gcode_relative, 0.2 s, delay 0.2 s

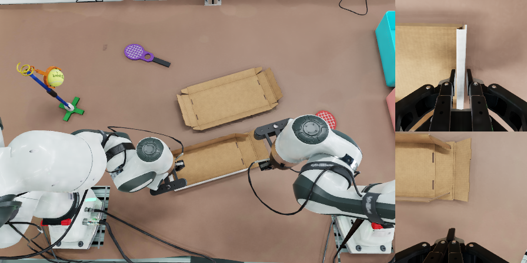R 116 -192 151, 0 0 -100, 30 -95 0, 0. L 118 176 22, 0 -1 -100, -30 96 -1, 20. Camera -65 22 1036, 33 4 -94, 1 -100 -4

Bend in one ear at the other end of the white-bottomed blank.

T1 G91 G1 X0.0 Y8.2 Z-23.5 A0.0 B0.0 C-0.1 S0.2
T2 G91 G1 X0.0 Y0.0 Z0.0 A0.0 B0.0 C0.0 S0.0
